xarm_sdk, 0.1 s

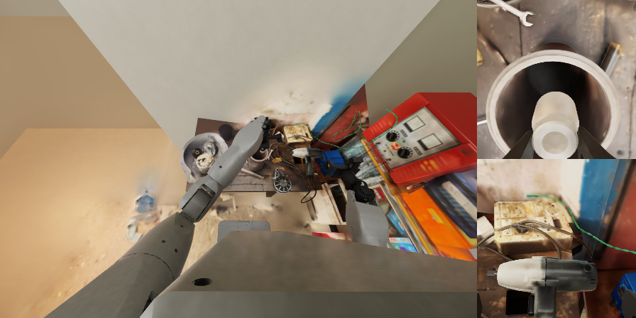R 461 -462 281, 94 -2 -35, -2 -100 3, 89. L 561 -81 248, 0 -17 -98, -100 0 0, 27. Base. Camera 159 61 924, 44 0 -90, 0 -100 0
right.set_servo_cartesian([461.3, -462.0, 281.0, 175.6, -69.5, 3.2])
right.set_gripper_position(844)
left.set_servo_cartesian([560.6, -80.8, 247.6, -179.7, -9.9, -90.1])
left.set_gripper_position(255)
base.move(0.0, 0.0, 0.0)

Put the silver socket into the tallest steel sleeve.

right.set_servo_cartesian([461.3, -462.1, 281.1, 175.7, -69.4, 3.1])
right.set_gripper_position(842)
left.set_servo_cartesian([565.5, -78.4, 244.1, -178.8, -9.7, -90.0])
left.set_gripper_position(80)
